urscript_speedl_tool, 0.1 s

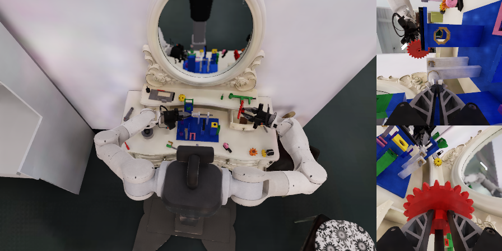R 327 1081 665, -78 29 55, 9 -82 57, 22. L 15 1131 672, 97 16 17, -16 99 -2, 0. Camera 1242, 1 88 47, 100 -1 0

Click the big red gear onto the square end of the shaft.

speedl(in_tool([0.135, -0.024, 0.248, 0.01, 0.79, -0.26]), a=5) # right
rq_move(255) # right
speedl(in_tool([0.000, 0.000, 0.000, 0.00, 0.00, 0.00]), a=5) # left
rq_move(255) # left
